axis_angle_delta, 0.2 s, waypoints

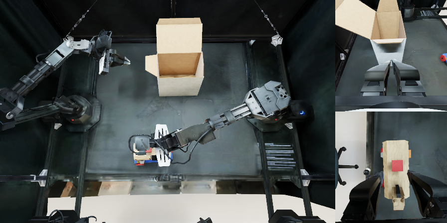R -209 89 180, -4 50 -87, 100 7 -1, 46. L 143 196 257, 1 -86 -51, -100 0 -3, 0. Camera -315 26 1022, 30 0 -95, 0 -100 0

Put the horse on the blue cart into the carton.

right position: 0.3 1.2 -1.4; rotation: 0.71 -0.49 -0.50 0.4; gripper: 4.7
left position: 0.1 0.1 -0.3; rotation: 0.76 0.38 0.53 1.3
